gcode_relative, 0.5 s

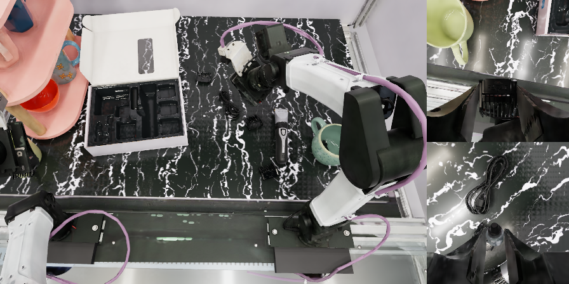R 359 -157 93, 39 41 -82, 81 -58 10, 21. L 117 352 167, 56 11 -82, 19 -98 0, 46. Camera -103 -67 724, 45 0 -90, 2 -100 1

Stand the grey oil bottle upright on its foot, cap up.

T1 G91 G1 X49.1 Y-49.5 Z-6.6 A9.6 B-6.4 C-6.8 S18.2
T2 G91 G1 X0.0 Y0.0 Z0.0 A0.0 B0.0 C0.0 S0.0
